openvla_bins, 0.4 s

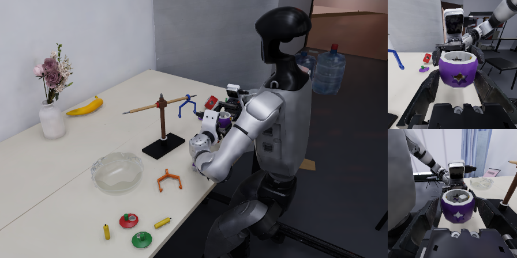R 105 -41 1182, -48 46 -75, -88 -21 43, 70. L 100 -24 1187, 49 -46 74, 87 26 -42, 60. Camera 718, 0 -85 -52

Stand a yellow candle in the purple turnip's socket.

138 118 145 128 128 128 207 128 128 128 128 128 128 135
